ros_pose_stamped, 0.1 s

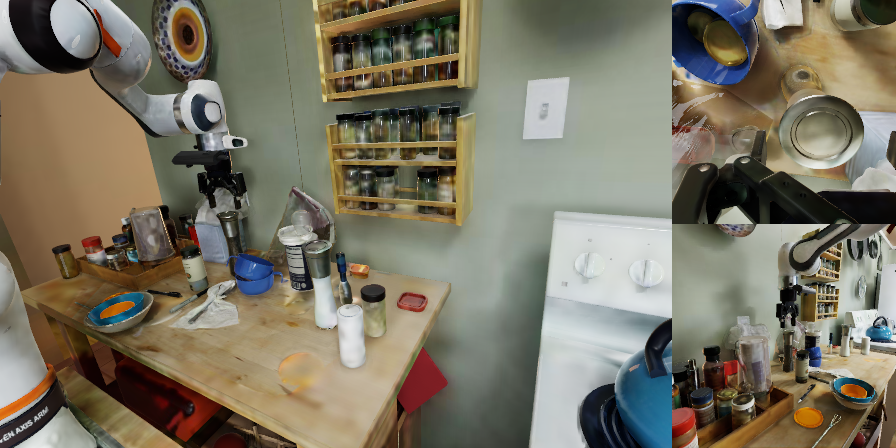R 584 206 212, -2 0 -100, -17 98 1, 87. Camera -53 -612 467, 78 54 -32, 54 -84 -9
pose: {position: {x: 0.5843, y: 0.2058, z: 0.2119}, orientation: {x: 0.088, y: -0.996, z: -0.002, w: 0.010}}
gripper: {position: 0.0871}

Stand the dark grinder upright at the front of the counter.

pose: {position: {x: 0.5872, y: 0.2066, z: 0.1860}, orientation: {x: 0.086, y: -0.996, z: -0.003, w: 0.001}}
